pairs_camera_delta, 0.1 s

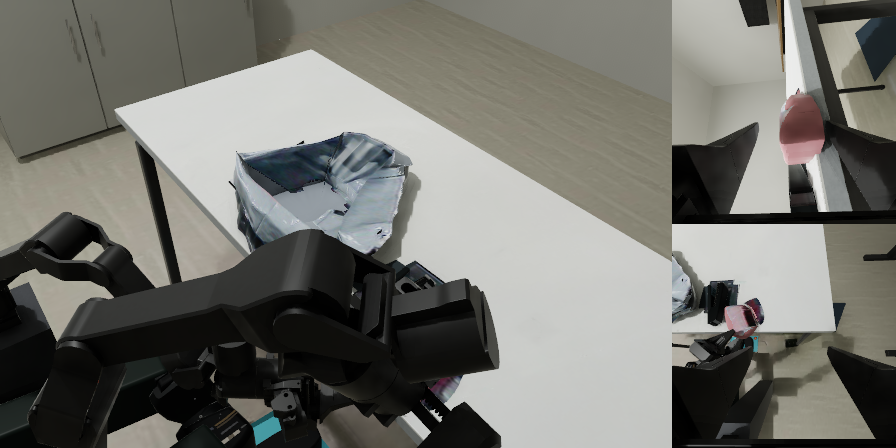R 81 171 582, 42 44 79, 59 53 -61, 86. L 35 220 861, 100 3 0, -2 72 69, 78. Camera 742, 0 -77 -64

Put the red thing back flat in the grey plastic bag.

R: position x=+0 y=+0 z=+0 rotation rx=+0.0 ry=+0.1 rz=+0.0 | L: position x=+4 y=+0 z=+0 rotation rx=+0.0 ry=-0.1 rz=+0.0
